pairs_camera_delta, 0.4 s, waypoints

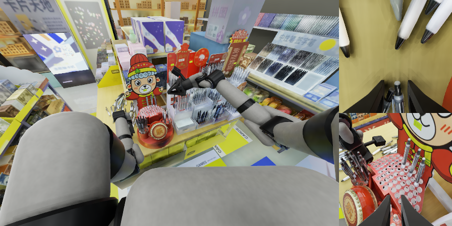R 0 -119 608, -85 29 43, 13 -69 71, 10. L -290 170 761, -8 61 79, 91 -29 31, 23. Base. Camera 676, 2 -71 -71

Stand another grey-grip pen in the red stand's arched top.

R: position x=+1 y=-1 z=+1 rotation rx=+0.0 ry=+0.2 rz=+0.2 grip=+1 | L: position x=-2 y=-11 z=-8 rotation rx=-0.3 ry=+0.2 rz=+0.4 grip=+7 | base forward=+0 left=+0 turn_left=+0.0
